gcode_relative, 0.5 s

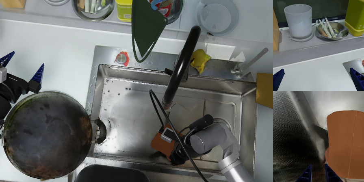R 209 -197 99, -20 40 -90, 84 -41 -37, 21. L 436 314 424, 92 -27 -29, -27 -96 2, 103. Camera 166 -64 1448, 20 2 -98, 12 -99 0

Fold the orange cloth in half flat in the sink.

T1 G91 G1 X32.5 Y-66.2 Z66.6 A-5.2 B-10.9 C0.3 S44.4
